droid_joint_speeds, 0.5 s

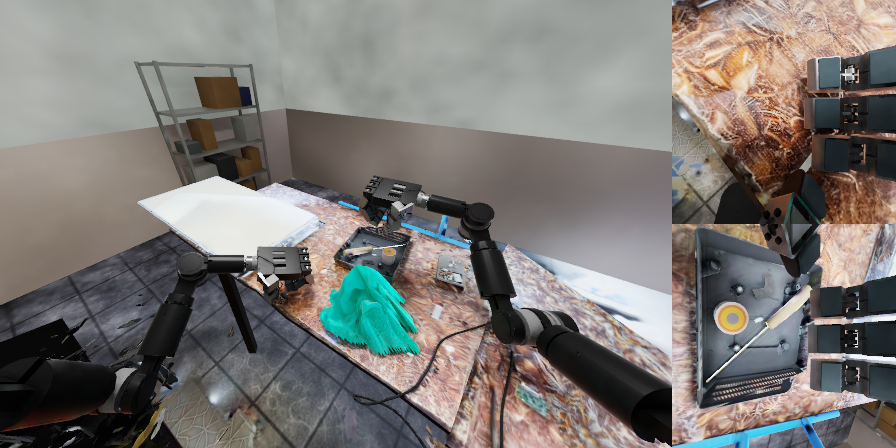R joints 152 -68 -86 -53 77 67 -75, 665 -135 172, 14 -2 -99, -91 -40 -12, 18, tips -113 -70 126, -94 -93 123, -71 -111 123, -47 -128 115. L joints -106 -67 -102 91 -79 -77 -105, 520 145 -1, 3 23 -97, 81 -57 -11, 12, tips -107 77 121, -91 89 114, -66 106 119, -44 125 113. Torso joints 179. Base. Camera 34 1 600, 83 -1 -55, 0 -100 0

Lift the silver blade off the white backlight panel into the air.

[0.00, 0.00, 0.00, 0.00, 0.00, 0.00, 0.00, 0.84, 0.000, 0.000, 0.000, 0.000, 0.000, 0.000, 0.000, 0.000, 0.000, 0.000, 0.000, 0.000, 0.02, 0.06, -0.02, 0.01, -0.13, -0.11, 0.05, 0.89, 0.000, 0.000, 0.000, -0.001, 0.000, -0.002, 0.000, 0.000, 0.000, 0.000, 0.000, 0.000, 0.000, 0.000, 0.000, 0.000]
